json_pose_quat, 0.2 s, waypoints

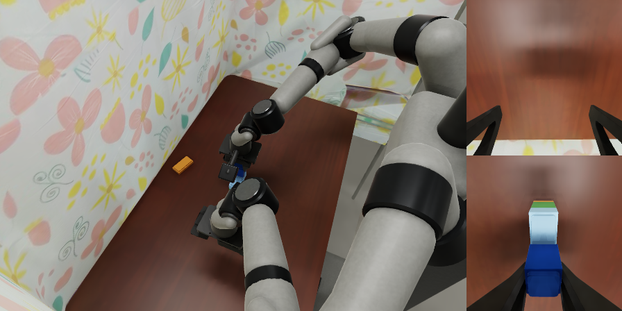R 377 -59 107, 0 -1 -100, 100 7 0, 31. L 302 189 170, -1 1 -100, -100 -2 1, 89. Camera 155 460 930, 25 -53 -81, -91 -43 0
{"right": {"position": [0.377, -0.059, 0.107], "rotation": [0.002, 0.681, 0.732, -0.002], "gripper": 0.031}, "left": {"position": [0.302, 0.189, 0.170], "rotation": [0.000, -0.715, 0.699, 0.008], "gripper": 0.089}}

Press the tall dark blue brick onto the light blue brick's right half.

{"right": {"position": [0.376, -0.057, 0.105], "rotation": [-0.001, 0.679, 0.734, -0.001], "gripper": 0.012}}
